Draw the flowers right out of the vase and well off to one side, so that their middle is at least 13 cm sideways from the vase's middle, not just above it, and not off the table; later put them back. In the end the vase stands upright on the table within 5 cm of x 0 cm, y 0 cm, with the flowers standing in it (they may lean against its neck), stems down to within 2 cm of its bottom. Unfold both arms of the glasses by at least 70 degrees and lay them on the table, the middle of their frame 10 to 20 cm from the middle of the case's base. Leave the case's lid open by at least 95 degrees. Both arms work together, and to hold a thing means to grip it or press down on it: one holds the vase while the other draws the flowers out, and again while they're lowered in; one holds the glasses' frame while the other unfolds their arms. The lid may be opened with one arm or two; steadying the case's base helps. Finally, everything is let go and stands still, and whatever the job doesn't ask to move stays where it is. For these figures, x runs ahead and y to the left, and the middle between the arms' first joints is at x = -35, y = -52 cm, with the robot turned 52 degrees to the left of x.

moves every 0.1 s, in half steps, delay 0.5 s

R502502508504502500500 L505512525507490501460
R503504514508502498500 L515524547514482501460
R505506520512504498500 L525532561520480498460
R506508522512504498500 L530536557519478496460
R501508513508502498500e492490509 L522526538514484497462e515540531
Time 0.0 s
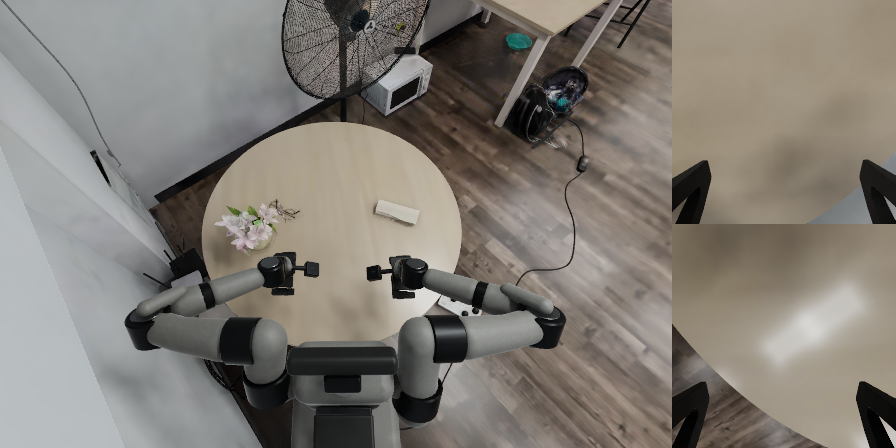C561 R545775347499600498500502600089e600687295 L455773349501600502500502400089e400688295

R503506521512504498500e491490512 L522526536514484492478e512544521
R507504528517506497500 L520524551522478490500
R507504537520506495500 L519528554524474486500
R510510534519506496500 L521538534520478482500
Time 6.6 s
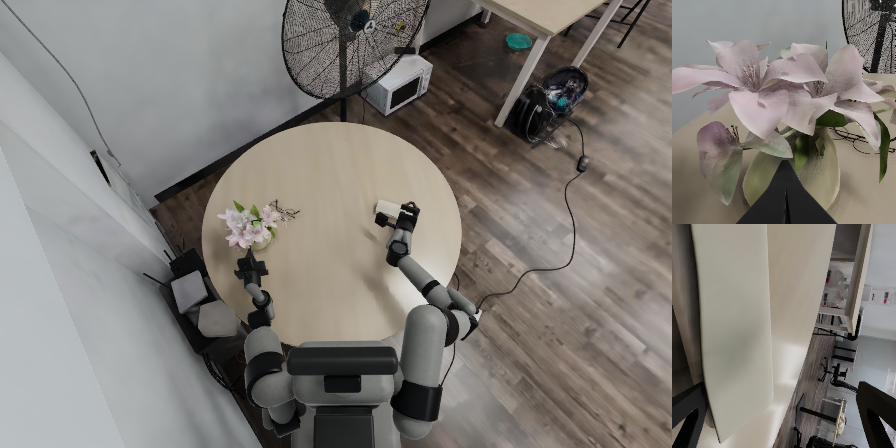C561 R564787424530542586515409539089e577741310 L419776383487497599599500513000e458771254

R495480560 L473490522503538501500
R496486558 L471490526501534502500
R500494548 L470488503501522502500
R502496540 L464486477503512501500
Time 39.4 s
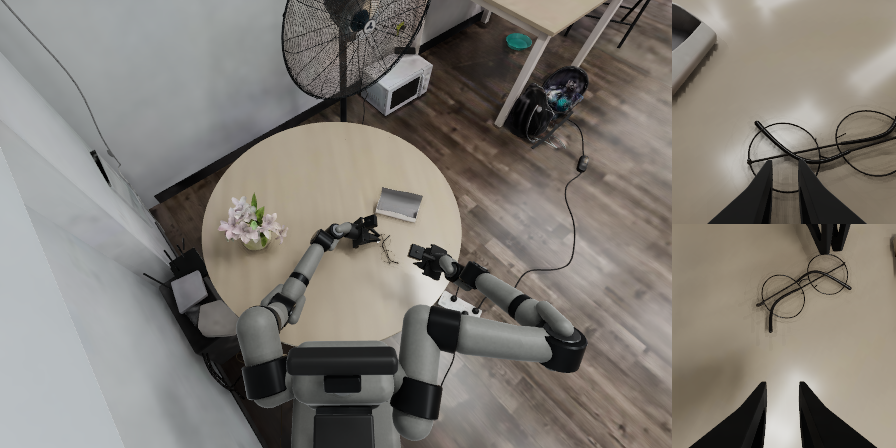C561 R562780370453579540535475590019e607687284 L535797399586552501501500400014e455748319

hold
hold
hold
R490516503 L504510495
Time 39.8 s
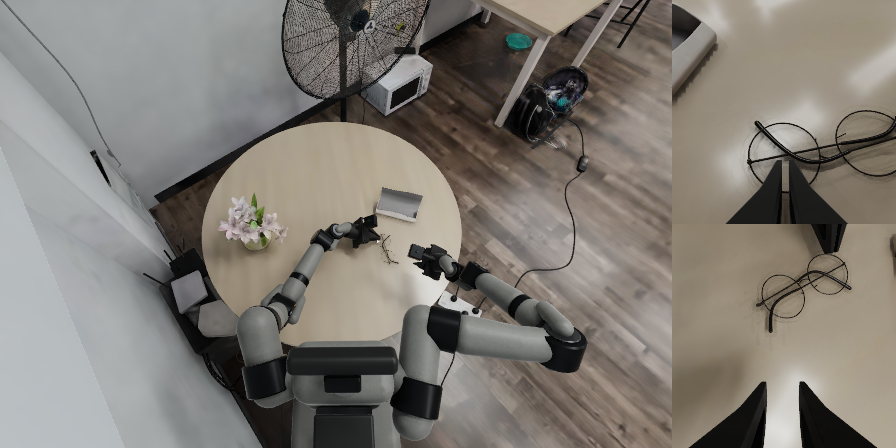C561 R562780370453579540535475590019e607687284 L535797399586552501501500400002e455748319

R481532506498502501500 L508518493500496500500
R470546508 L509518492
R472544511499500503500 L507518492
R474538510499500503500 L507514492
R487526505 L505508497
R488518507 L505508497
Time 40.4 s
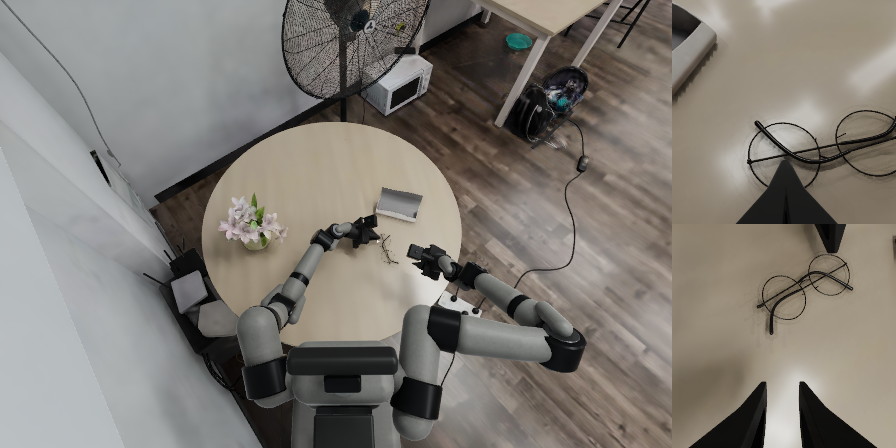C561 R561782370453579539535476590019e607690284 L535797399586552502502500400000e455749319

R494518510 L503508498
R491520508 L502508499
R490518503 L502506499
R496514505498500501500 L502506499
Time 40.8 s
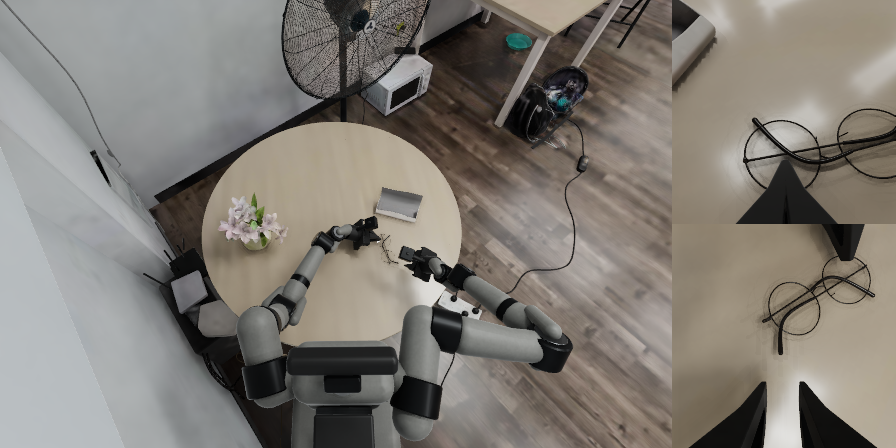C561 R555789372452578539536478590019e607701285 L536799399586552503503500400000e456749318

R498512505 L503504501
R500510504 L503504501
R497510502 L502504499
R500508500 L502508499
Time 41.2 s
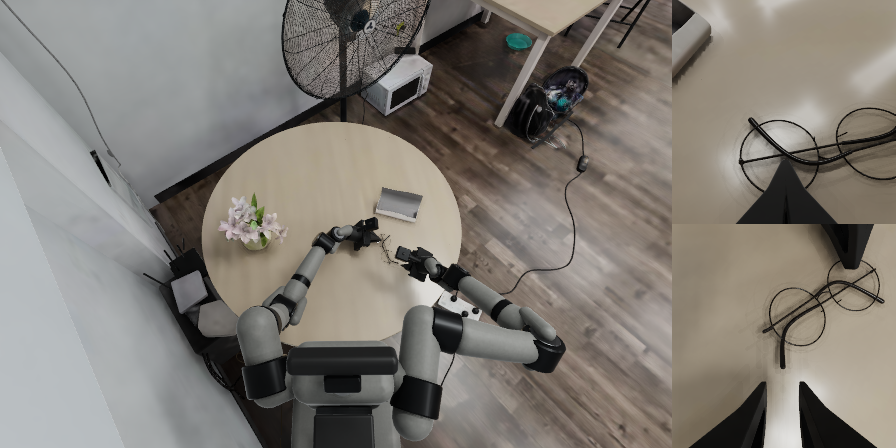C561 R553793373452578539536477590019e607706286 L536800398586552502503500400000e456749318

R502504499 L500512500
R504502500 L502510499
R503502501 L499508498
R503502501 L495508498
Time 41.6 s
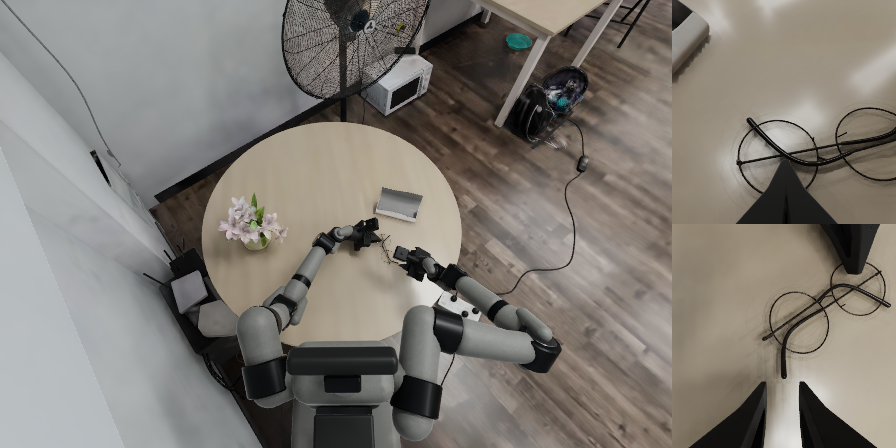C561 R552794374451578539537478590019e606710286 L536800398586552502503500400000e456749318

R504502500 L495508498
L496506500
L496506500
L495506498
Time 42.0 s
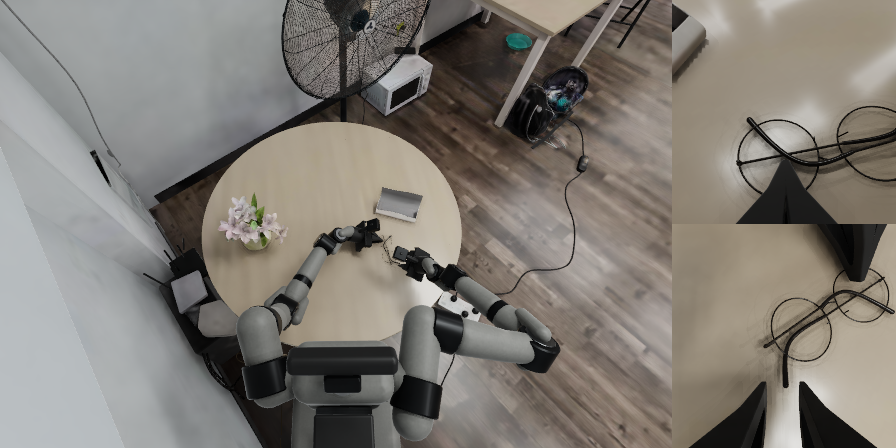C561 R552795374451578539537478590019e606710286 L538800398586551502502501400000e457749318

L496506500
L497506499
L497506499
L497506499
L497504499
R493512508498500497500 L497504499
R487522514494500494500 L497504499
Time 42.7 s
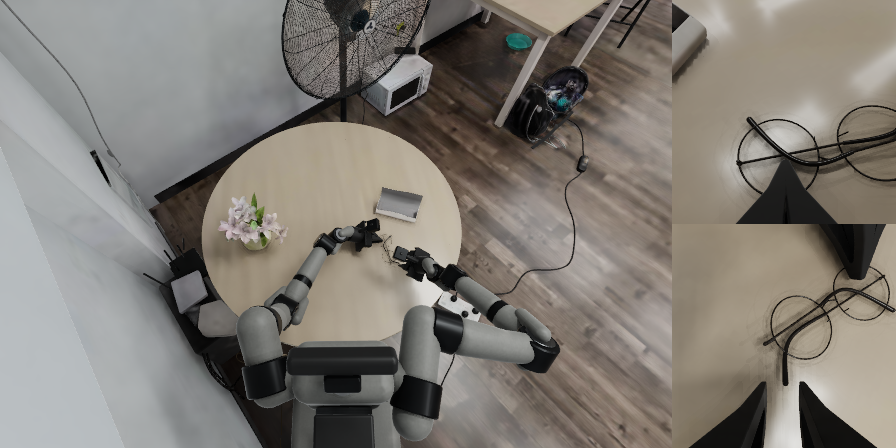C561 R552795374451578539537478591019e606711286 L538800398586551502502501400000e457749318

R481518515 L497504499
R482508513499500498500 L497504499
R490508510 L497504499
R489506509 L497504499
R492506502499498503495 L499504498
R495502498498498501495 L497504499
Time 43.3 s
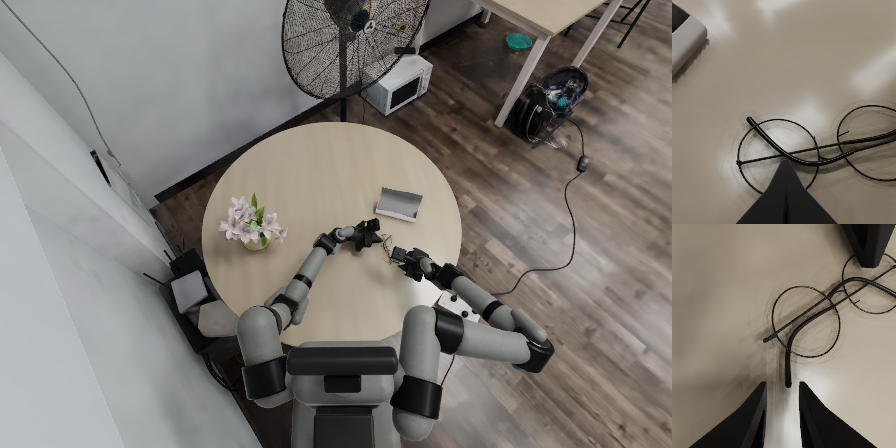C561 R551799375454581536536480591019e605715287 L538801398586551502502501400000e457749318

R497500499500500500495 L497504499
R494498501501500502495 L499504498
R493498499501500502495 L497504499
R495498498500500500495 L497504499
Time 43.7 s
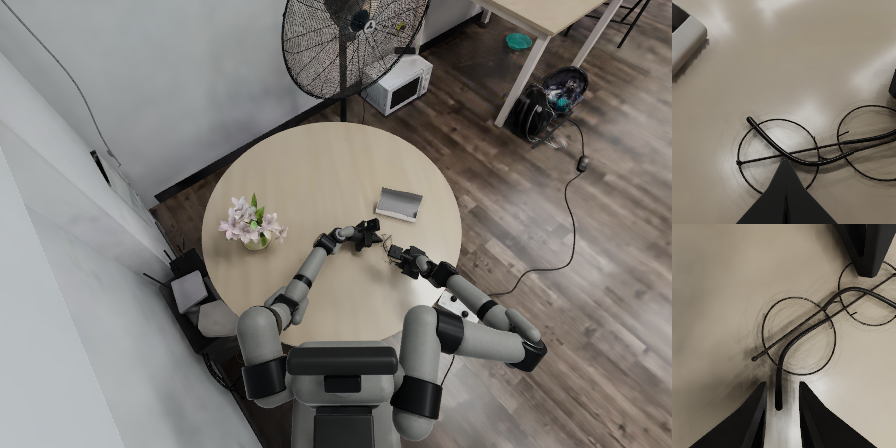C561 R550800377455581536536479591018e604719288 L538801398586551502502501400000e457749318

R495498498500500500495 L499504498
R497496502500500500495 L497504499
R497496502 L497504499
R498498501 L499504498
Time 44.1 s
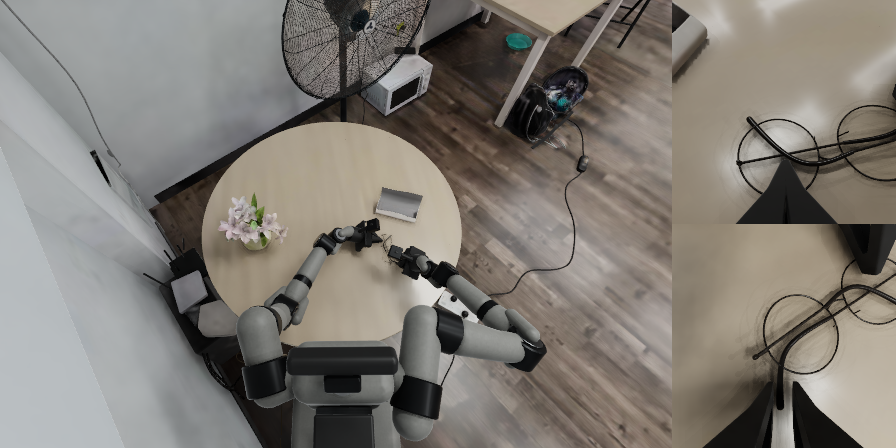C561 R550801377455582536536480591010e604719288 L538801398586551502502501400000e457749318

L499504498
R497476506502492499509 L499504498
R496456509503486496500 L499504498
R492440518502478495500 L499504498
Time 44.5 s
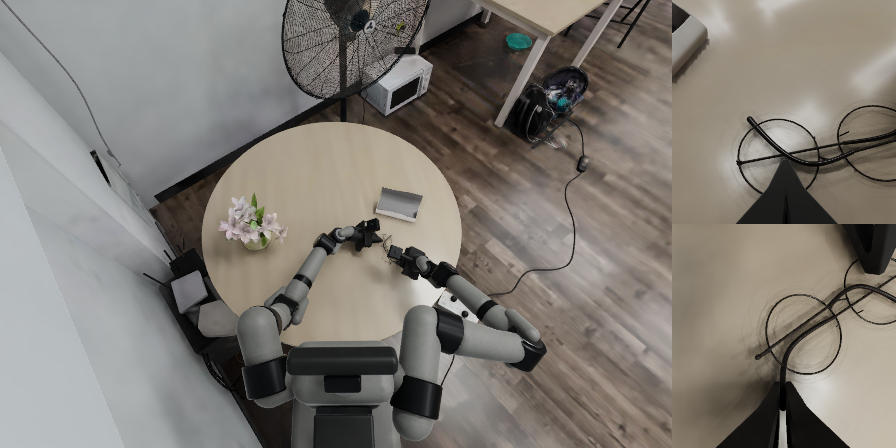C561 R550801377455582536536480591004e604719288 L538801398586551502502501400000e457749318

R491438521501476493500 L498504497
R493436532501470490500 L499504498
R490436540501466490500 L499504498
R489444550504464491514 L499504498
R491454553506464490507 L500504496
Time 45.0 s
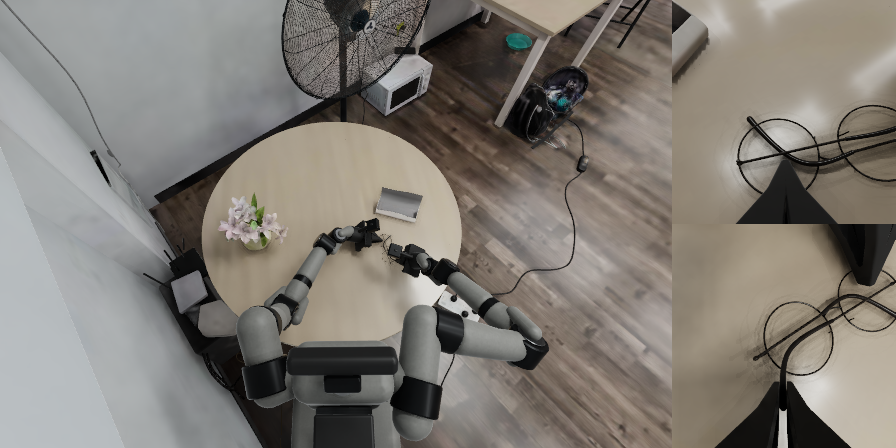C561 R549797378454583533530480593005e604716289 L537801398586551502502501400000e457749318

R491464553506464490500 L500504496
R492468555508464491500 L499504498
R492472555508466491500 L499504498
R491476553507466492500 L500504496
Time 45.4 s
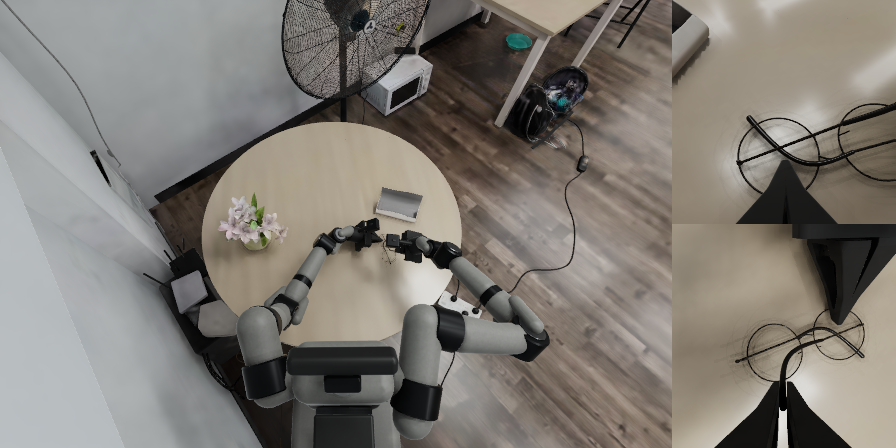C561 R547785383454586522507479598007e603713293 L537801398586551503502501400000e457749318

R490478556507464492500 L500504496
R490482560507464492500 L498504497
R488486560503470494500 L499504498
R486490556502474495500 L498504497
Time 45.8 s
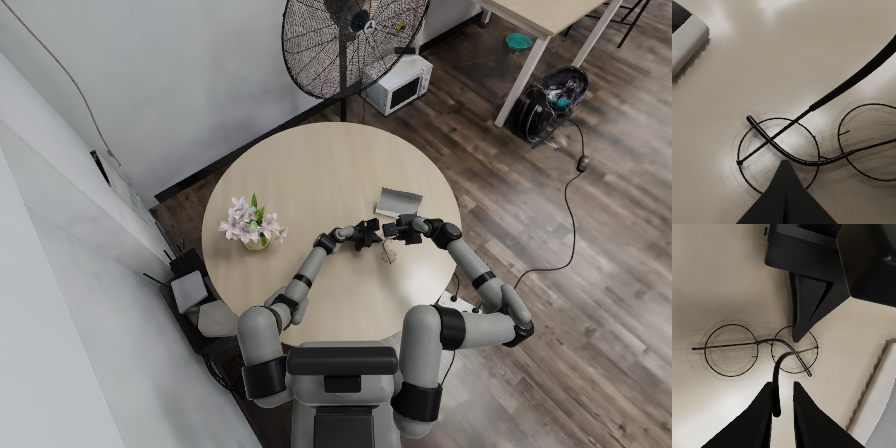C561 R545778393456589513479476595013e598717302 L537801398586551503503501400000e457749318

R500476528503486496525 L500504496
R513460502502498499525e509462504 L500504496
R534454488497504499495e532450487 L499504498
R546450488497510499495 L499504498
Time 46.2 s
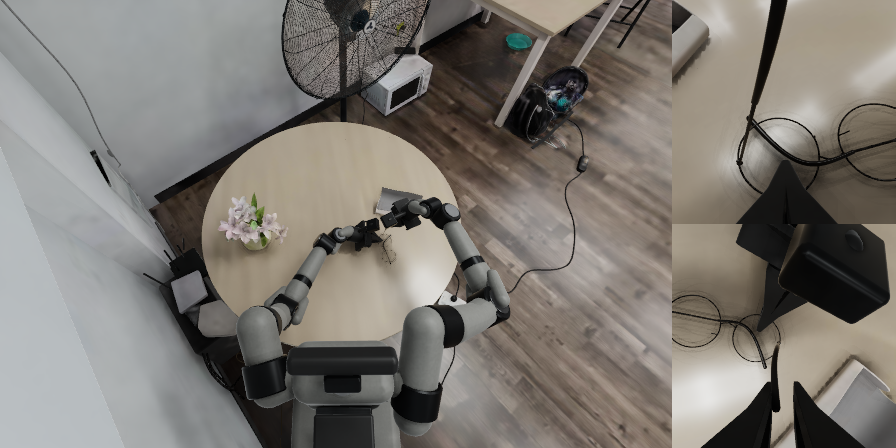C561 R544775404459591505454474585013e589719313 L537801398586551503503501400000e457749318

R531478485493522504495 L500504496
R512510480486530508495 L500504496
R504532475483532510495 L499504498
R502540471483534510495e521494477 L499504498
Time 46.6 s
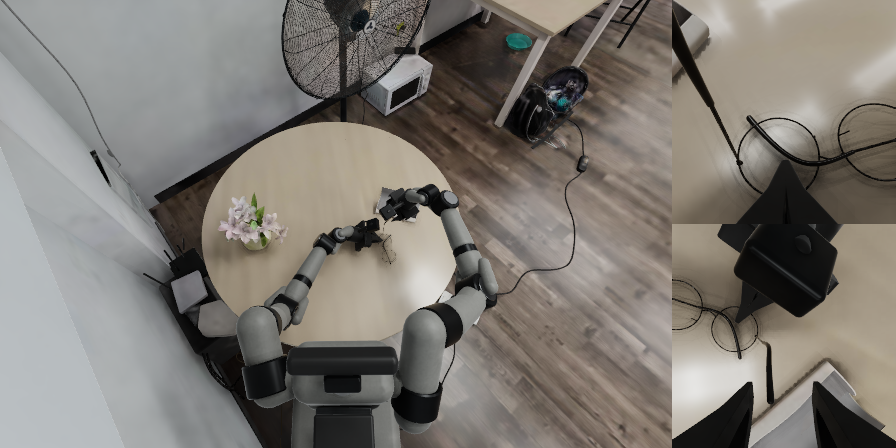C561 R543769408460592502446474580032e584716320 L537801398586551503503501400000e457749318

R505532476484534509500e521490477 L500504496
R510524481484534509500 L500504496
R506518483487536510500 L499504498
R505522481485536511500 L499504498
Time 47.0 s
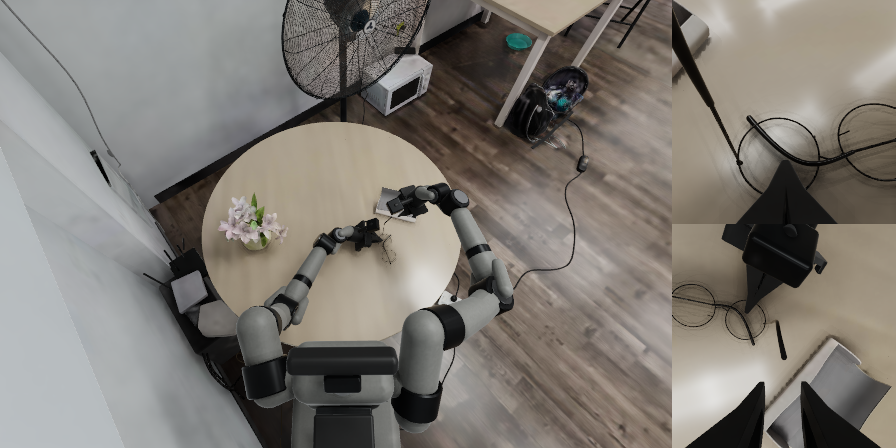C561 R547764406457590505461477589021e590711315 L537801398586551503503501400000e457749318

R504532475483534510500 L500504496
R505532476483534510500 L500504496
R503528477485534511500 L500504496
R504526479485534511500 L499504498
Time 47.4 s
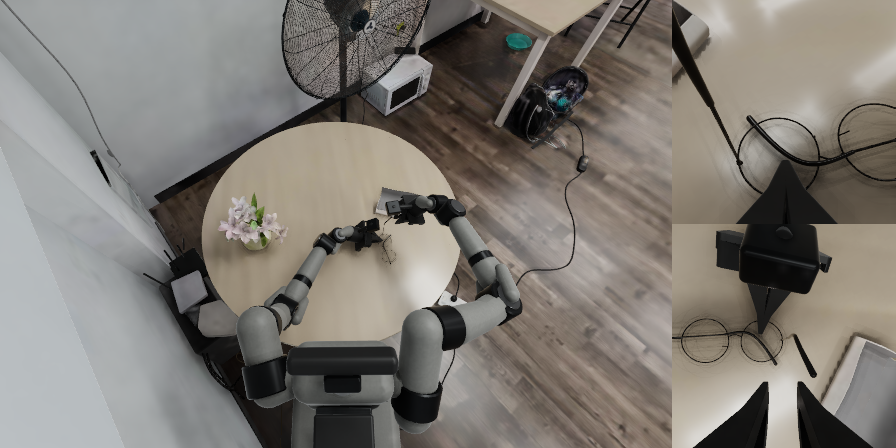C561 R547769403452587507486484598017e593710311 L537801398586551503503501400000e457749318

R505528476483534510500 L499504498
R503528477483534510500 L500504496
R503526480484534509500 L500504496
R504526479484536509500 L499504498
